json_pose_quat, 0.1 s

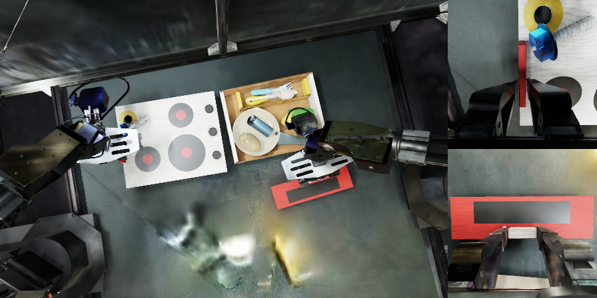R 74 -149 47, -35 -5 -93, -10 99 -1, 33. L 217 275 81, 0 0 -100, -2 -100 0, 8. Camera 131 54 767, 7 -2 -100, -19 -98 0
{"right": {"position": [0.074, -0.149, 0.047], "rotation": [0.180, 0.048, -0.982, 0.015], "gripper": 0.033}, "left": {"position": [0.217, 0.275, 0.081], "rotation": [0.001, 1.000, -0.012, 0.001], "gripper": 0.008}}

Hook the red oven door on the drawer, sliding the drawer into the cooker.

{"right": {"position": [0.077, -0.144, 0.055], "rotation": [0.174, 0.047, -0.984, 0.006], "gripper": 0.000}, "left": {"rotation": [0.001, 1.000, -0.013, 0.001], "gripper": 0.000}}
